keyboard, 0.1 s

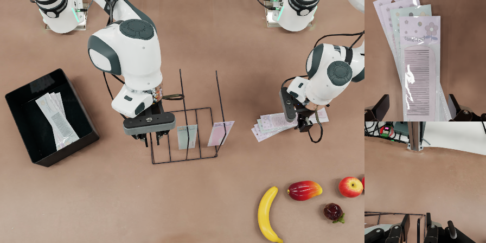R -96 770 216, 0 90 -43, -98 -8 -18, 30. L 433 1019 381, 0 100 0, -12 0 99, 89. Camera 1052, -1 94 34, 100 1 0

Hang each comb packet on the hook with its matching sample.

R> x1
